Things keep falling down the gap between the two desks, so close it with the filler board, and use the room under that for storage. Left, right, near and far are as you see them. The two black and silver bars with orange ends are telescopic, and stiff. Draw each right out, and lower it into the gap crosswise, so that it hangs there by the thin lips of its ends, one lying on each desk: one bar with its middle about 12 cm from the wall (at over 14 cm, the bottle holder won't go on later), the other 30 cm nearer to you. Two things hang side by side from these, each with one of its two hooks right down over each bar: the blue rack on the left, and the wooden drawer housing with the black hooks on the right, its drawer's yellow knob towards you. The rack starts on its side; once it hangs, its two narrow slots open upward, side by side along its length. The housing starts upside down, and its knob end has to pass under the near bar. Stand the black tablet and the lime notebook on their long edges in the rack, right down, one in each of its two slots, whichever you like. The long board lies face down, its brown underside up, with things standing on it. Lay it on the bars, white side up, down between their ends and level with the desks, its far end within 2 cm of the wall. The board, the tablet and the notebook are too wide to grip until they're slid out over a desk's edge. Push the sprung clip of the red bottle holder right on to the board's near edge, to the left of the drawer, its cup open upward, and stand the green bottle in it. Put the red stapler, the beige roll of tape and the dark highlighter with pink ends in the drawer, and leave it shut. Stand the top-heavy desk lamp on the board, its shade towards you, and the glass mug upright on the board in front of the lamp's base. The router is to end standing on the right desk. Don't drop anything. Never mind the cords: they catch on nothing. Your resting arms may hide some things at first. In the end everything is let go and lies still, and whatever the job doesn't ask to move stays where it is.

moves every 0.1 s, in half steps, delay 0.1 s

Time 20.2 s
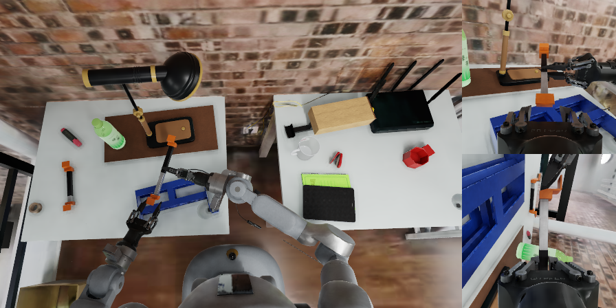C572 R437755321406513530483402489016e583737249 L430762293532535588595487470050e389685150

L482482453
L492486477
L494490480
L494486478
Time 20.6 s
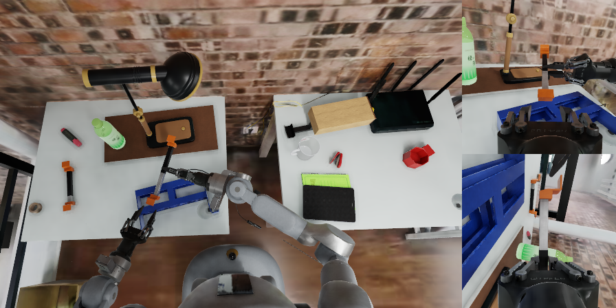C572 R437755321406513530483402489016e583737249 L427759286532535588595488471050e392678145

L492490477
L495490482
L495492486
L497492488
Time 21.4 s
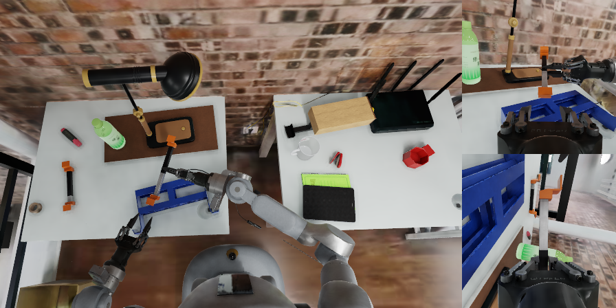C572 R437755321406513530483402489016e583737249 L425756278532535588595488471050e395672141

hold
hold
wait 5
R518482499507502507490
R534462495513502513490
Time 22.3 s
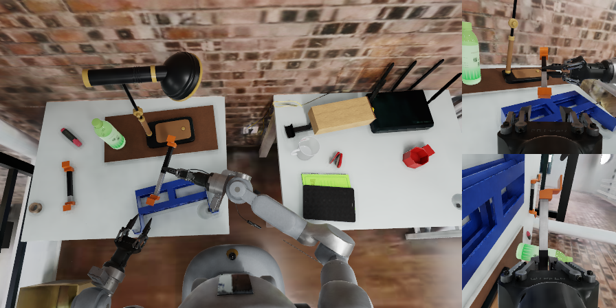C572 R437754320405510531486402488016e584737248 L425756278532535588595487471050e395671141

R546458496517504515490
R544452498519504516490
R526474500511502509490
R510494503
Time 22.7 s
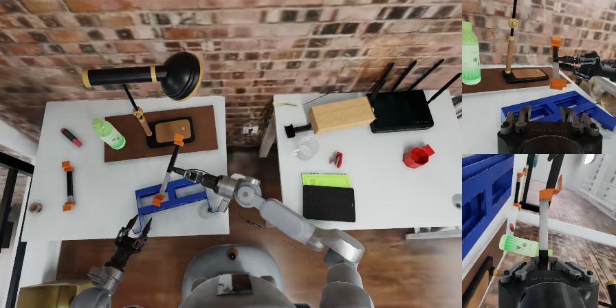C572 R444747319405498532495403478016e589736244 L425756278532535588595487471050e395671141

R502496504
R502496502
R502496502
R500498504
hold
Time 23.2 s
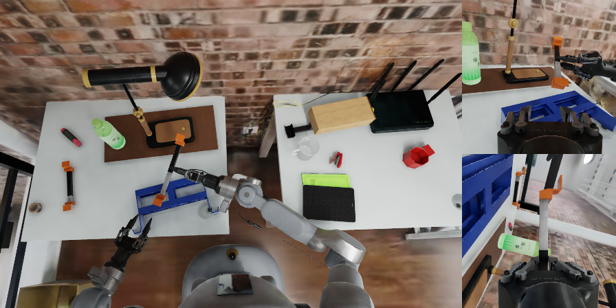C572 R445746319406497533495403477016e590736244 L425756278532535588595487471050e395671141

hold
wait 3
R505500516498506502490e498500500
R521506558493518509490e492502505
R545520611485534517490e485502509
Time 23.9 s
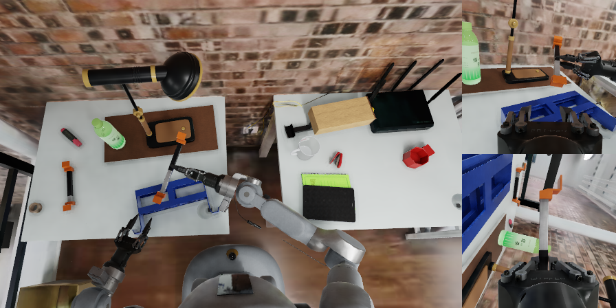C572 R446746323407496536496402479016e589736244 L425756278532535588595487471050e395671141

R577538658482550522490e477502516
R615564685480562520490e471502518
R654588692481572518490e468502521
R689604681483578511490e466502521
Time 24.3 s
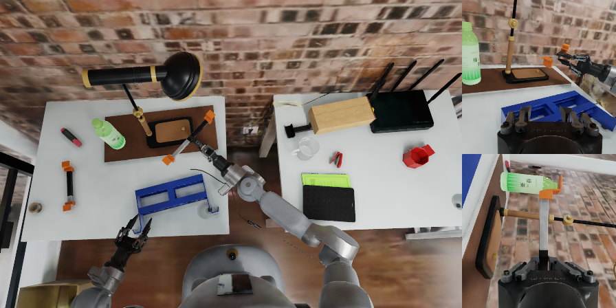C572 R465753357430489571507401491016e585737247 L425756278532535588595487471050e395671141

R709614649486578503490e466500521
R710608609488574497490e469500519
R688596571489564491490e473498516
R646570538493548491490e479498514
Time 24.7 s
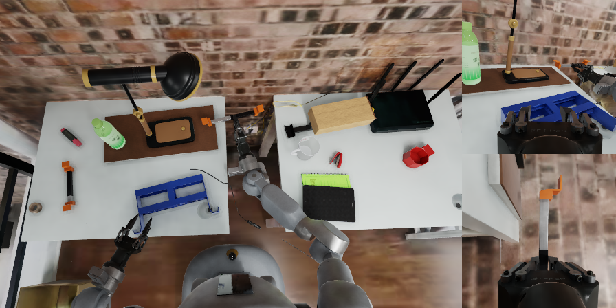C572 R508774386479496598506400497016e578737251 L425756278532535588595487471050e395671141

R586542517495526492490e489498509
R530518504498508496490e496500502
R504504500
hold
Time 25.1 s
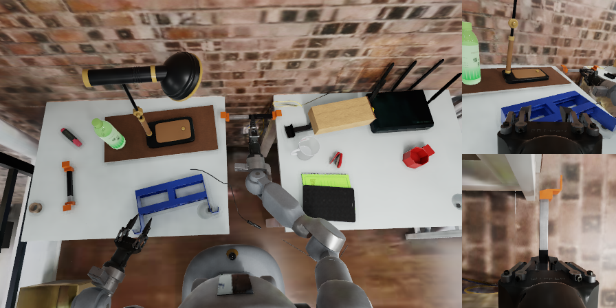C572 R523781390496499600502400499016e576737253 L425756278532535588595487471050e395671141

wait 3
R502498502
R504496504
R504512504
R502526502
R502528500
R502524500
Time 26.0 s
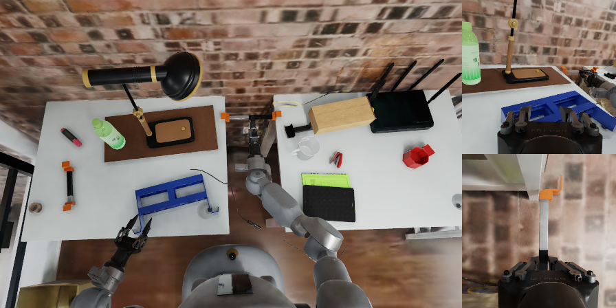C572 R523784390496499600502400499016e574737253 L425756278532535588595487471050e395671141

R502520502
R502518502
R502514502
R502510502
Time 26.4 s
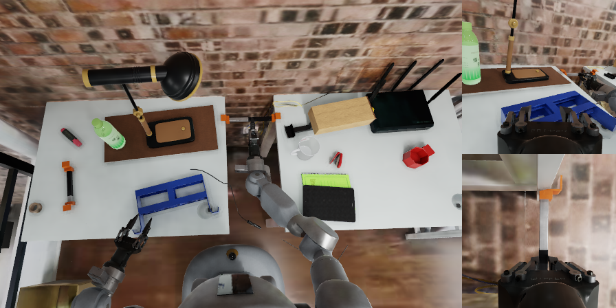C572 R523788390496499600502400499016e570737254 L425756278532535588595487471050e395671141

R502510502
R502512504
R502512502
R502506502
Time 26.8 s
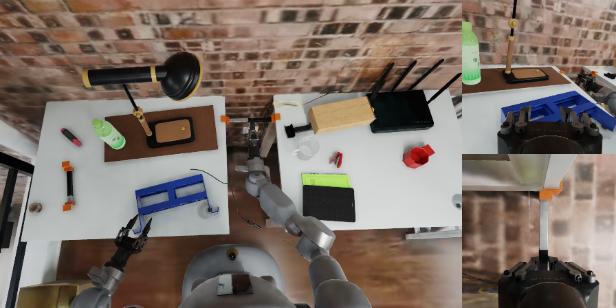C572 R523791390496499600502400499016e568737254 L425756278532535588595487471050e395671141

hold
hold
hold
R502502502500502500522
R502502502500502500522
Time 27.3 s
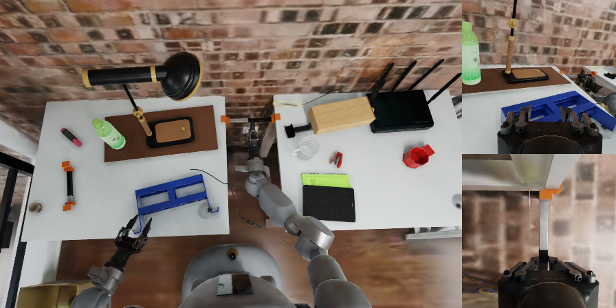C572 R524791391496499600502400499017e567737254 L425756278532535588595487471050e395671141

R500500500500500500518
R500500500500500498505
hold
hold
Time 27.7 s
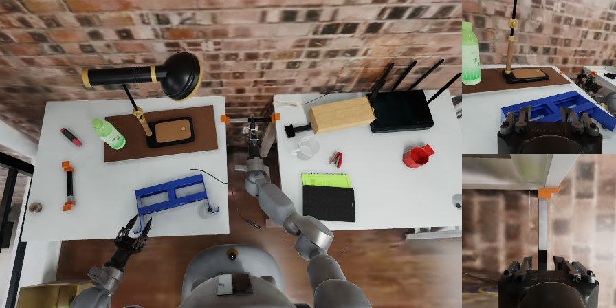C572 R524791391497499600502400499036e567737254 L425756278532535588595487471050e395671141

hold
R500502474
R500502456
R500506450
R498502472
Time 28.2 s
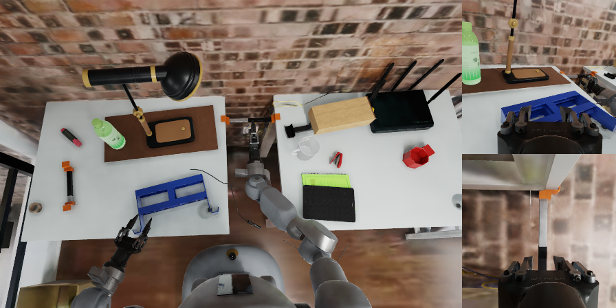C572 R524791386497499600501400499036e571739251 L425756278532535588595487471050e395671141

R496498478
R500498476
R500504474
R500504480
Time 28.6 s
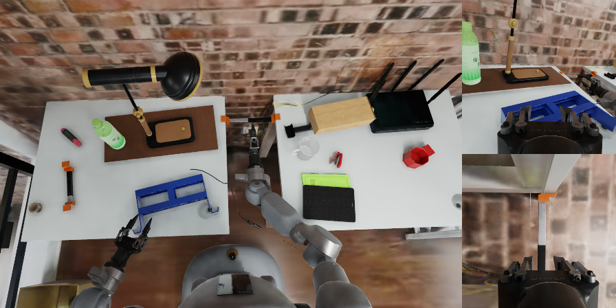C572 R524791381497499600501400499036e574740247 L425756278532535588595487471050e395671141

R499500482
R501500484
R501500484
R501500484
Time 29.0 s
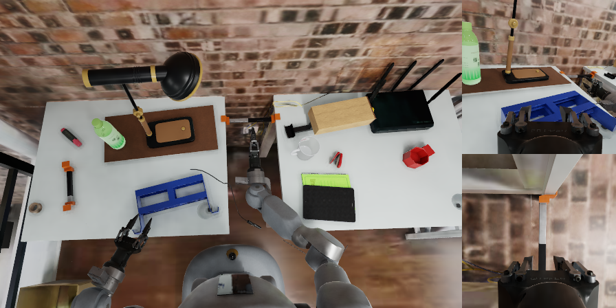C572 R524791378497499600501400499036e576740245 L425756278532535588595487471050e395671141

R499500488
R500500494
hold
hold
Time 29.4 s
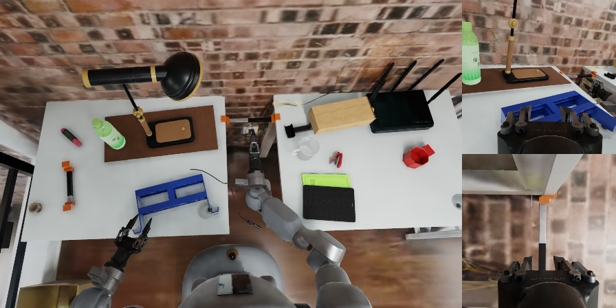C572 R524792376497499600501400499036e577741244 L425756278532535588595487471050e395671141

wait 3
L478512502498498502500e494502504
L422542508492488505500e485508513
L349576514487476509500e474520526
L285594516483466513500e467526535
L240592513481458516500e463528541
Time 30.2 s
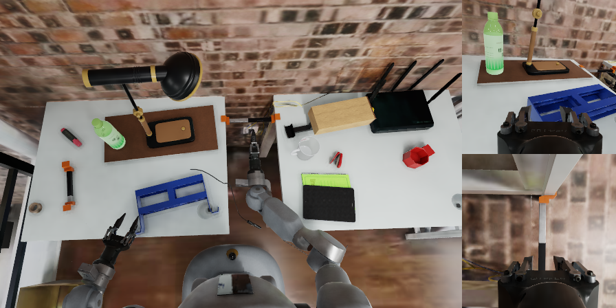C572 R524791376497499600501400499036e577741244 L405765281520541589598489483050e392673144

L226574508483454515500e463526543
L243548501489458515500e467522543
L289526495493466513500e473516534
L363512491495476508500e484510521
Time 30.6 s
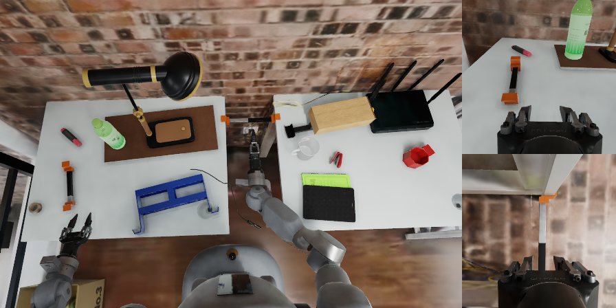C572 R524791376497499600501400499036e577741244 L354778282490549586599497513050e385678152

L441504495498490504500e493504509
L486502499
hold
hold
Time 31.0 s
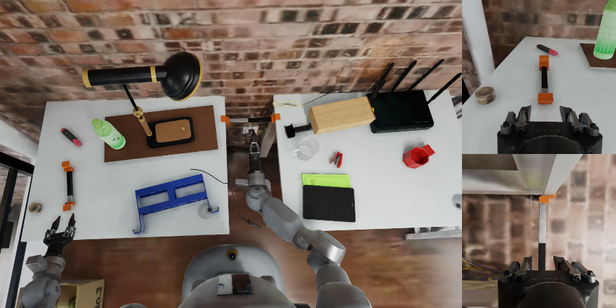C572 R524791376497499600501400499036e577741244 L342778281482550585598500520050e383679155

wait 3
L496512520500500500505
L495522537500500500505
L493520539
L492520527
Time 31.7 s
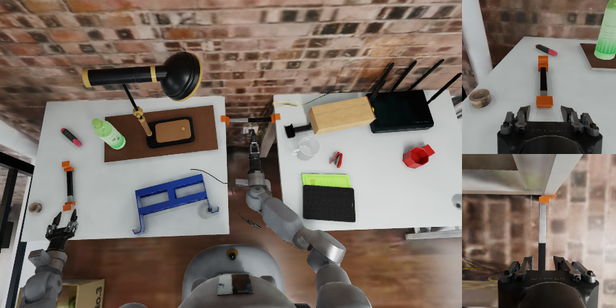C572 R524791376497499600501400499036e577741244 L342781286483550585598500520054e381682158

L492516521
L493514517
L495512512
L495510510
